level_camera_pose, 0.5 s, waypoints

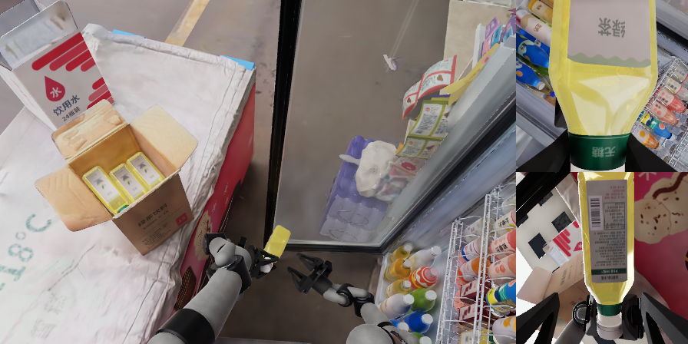R 141 1251 346, -76 2 65, -39 80 -46, 67. L 69 1224 339, 93 34 12, 23 -82 53, 33. Camera 1178, 1 87 48, 100 -1 0
R535813336424502565461580454067 L517806335593534512523418553033

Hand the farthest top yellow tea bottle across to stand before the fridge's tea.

R529813339429503570462582458085 L517808337593534515523416549000
